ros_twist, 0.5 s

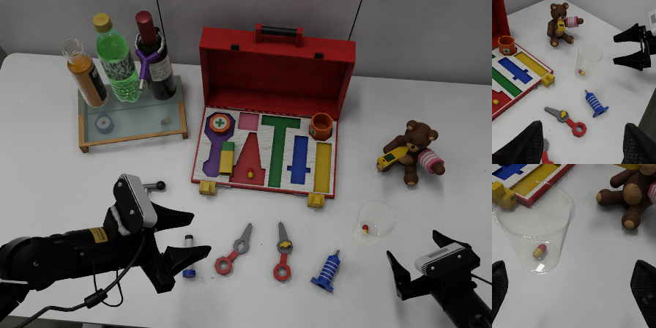R 268 -295 104, 78 37 -51, 47 -88 9, 86. L 197 72 288, 37 -77 -52, -81 -54 22, 54. Camera 4 -22 954, 42 4 -91, 10 -99 0

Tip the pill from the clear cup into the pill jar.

right_twist: {linear: {x: 0.041, y: 0.046, z: -0.030}, angular: {x: 0.10, y: -0.01, z: 0.02}}
right_gripper: {position: 0.087}
left_twist: {linear: {x: 0.000, y: 0.000, z: 0.000}, angular: {x: 0.00, y: 0.00, z: 0.00}}
left_gripper: {position: 0.054}
